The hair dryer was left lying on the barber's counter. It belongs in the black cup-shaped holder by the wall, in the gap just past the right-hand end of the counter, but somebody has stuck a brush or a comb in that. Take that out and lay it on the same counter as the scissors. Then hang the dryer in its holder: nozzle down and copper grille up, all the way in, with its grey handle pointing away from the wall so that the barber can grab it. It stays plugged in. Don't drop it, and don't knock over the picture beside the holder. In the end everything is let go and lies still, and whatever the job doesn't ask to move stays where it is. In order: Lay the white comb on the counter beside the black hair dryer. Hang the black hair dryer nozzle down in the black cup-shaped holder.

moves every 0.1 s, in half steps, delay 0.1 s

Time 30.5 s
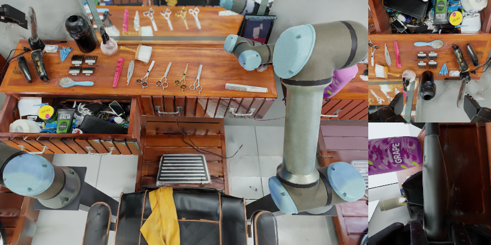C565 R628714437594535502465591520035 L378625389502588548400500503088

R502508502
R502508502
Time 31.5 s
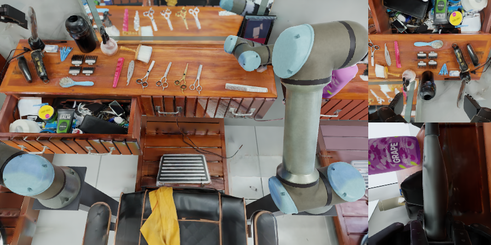C565 R628715437594535502465592520035 L378625389502588548400500503088

R500500500500500500517
R500500500500500500511
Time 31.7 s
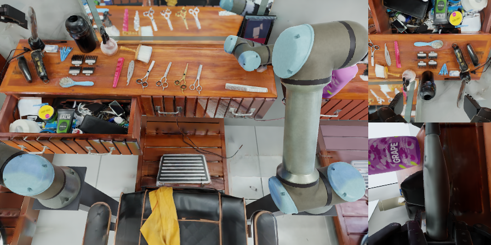C565 R628715437594535502465592520046 L378625389502588548400500503088

hold
hold
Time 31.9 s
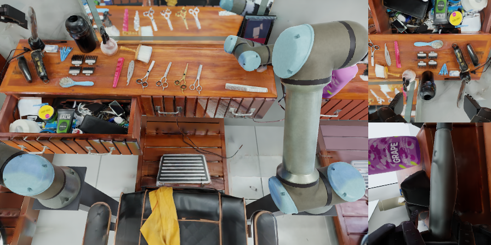C565 R628715437594535502465592520051 L378625389502588548400500503088

hold
hold
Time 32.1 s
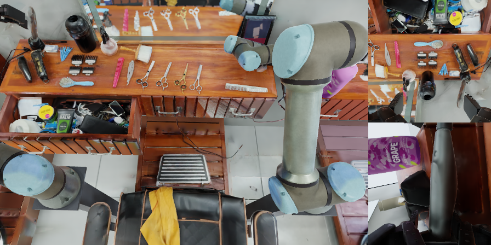C565 R628715437594535502465592520051 L378625389502588548400500503088

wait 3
R490496499
R478492499
R468486500
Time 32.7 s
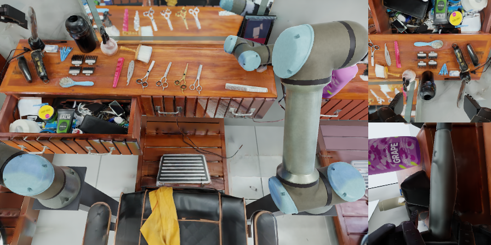C565 R628715437594535502465592520051 L378625389502588548400500503088

R468484500
R468486498
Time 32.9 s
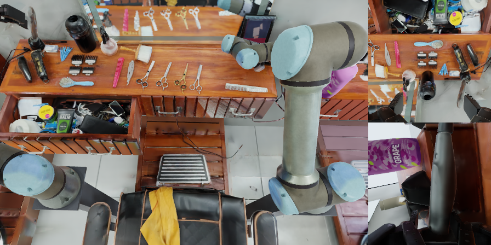C565 R625714437594535502465592520051 L378625389502588548400500503088

R468486498
R474488500
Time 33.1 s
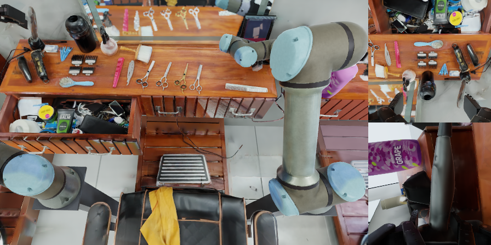C565 R623713437594535502465592520051 L378625389502588548400500503088

R477456487500500500506
R476424473500500500506
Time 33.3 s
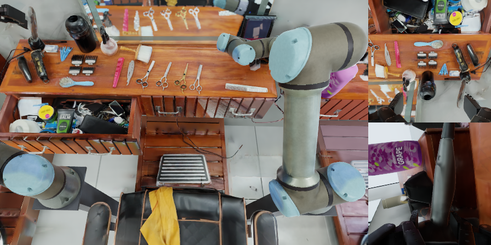C565 R620711436594535502465592520052 L378625389502588548400500503088

R474394462500500500512
R477396459500500502507
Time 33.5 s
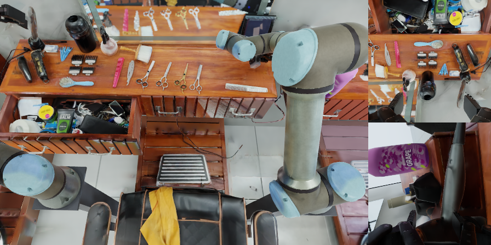C565 R618704434594535502466592520058 L378625389502588548400500503088

R482402461500500502511
R484410465500500500505
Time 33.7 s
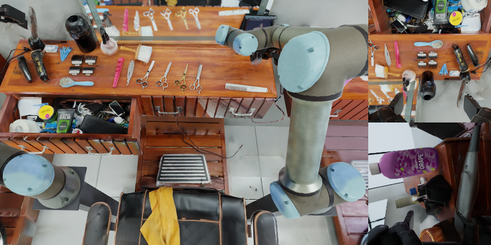C565 R616694430594535502465592520064 L378625389502588548400500503088

R491446479500500500505
R495478490
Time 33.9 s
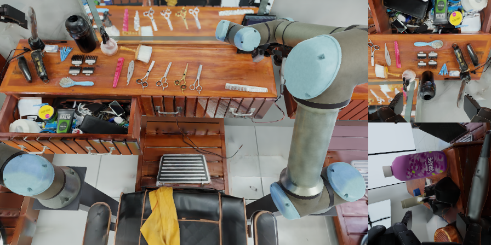C565 R615687427594535502465592520069 L378625389502588548400500503088

hold
hold
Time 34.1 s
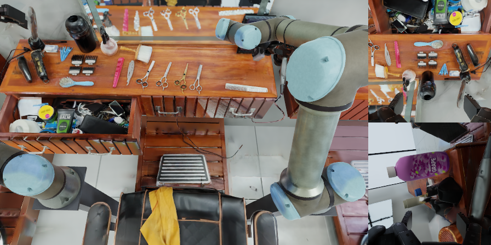C565 R614685427594535502465592520069 L378625389502588548400500503088

hold
hold
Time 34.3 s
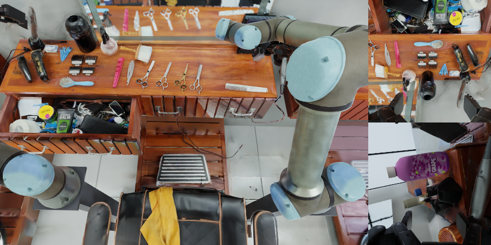C565 R614685427594535502465592520069 L378625389502588548400500503088

hold
hold
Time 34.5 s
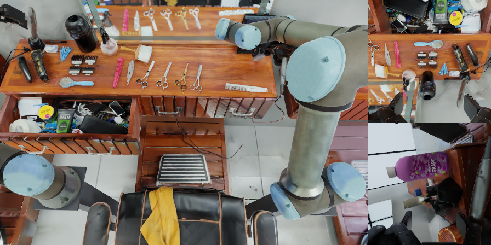C565 R614685427594535502465591520069 L378625389502588548400500503088

hold
hold
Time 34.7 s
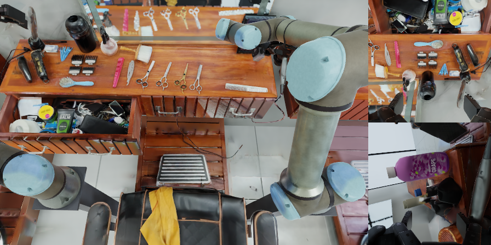C565 R614685427594535502465591520069 L378625389502588548400500503088

hold
hold
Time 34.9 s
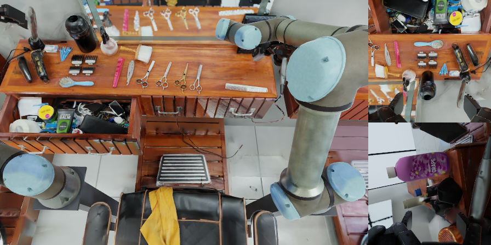C565 R614685427594535502465591520069 L378625389502588548400500503088

hold
hold
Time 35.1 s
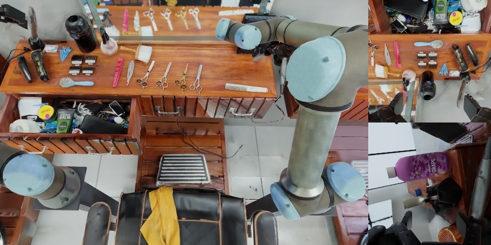C565 R614685427594535502465591520069 L378625389502588548400500503088

hold
hold
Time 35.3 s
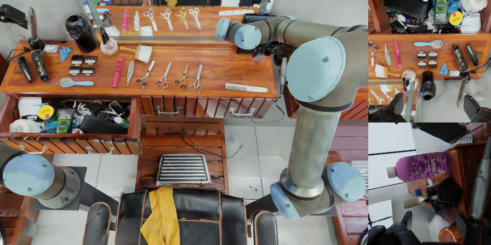C565 R614685427594535502465591520069 L378625389502588548400500503088

done
